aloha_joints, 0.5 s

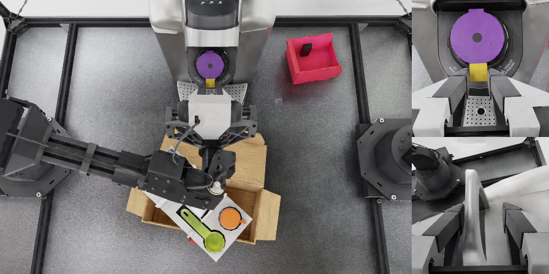R joints -49 3 -6 65 56 -58, 274 -10 404, -6 94 -33, 97 -2 -25, 33. L joints -14 24 -11 68 99 -108, 84 6 275, 95 0 -32, 1 -100 1, 15. Camera -165 1 815, 27 2 -96, 1 -100 -2
[-0.246, 0.426, -0.188, 1.181, 1.723, -1.885, 0.22, -0.858, 0.056, -0.109, 1.133, 0.983, -1.012, 0.46]

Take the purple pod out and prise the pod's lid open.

[-0.333, 0.439, -0.374, 1.196, 1.856, -1.751, 0.06, -0.858, 0.056, -0.109, 1.133, 0.983, -1.012, 0.46]
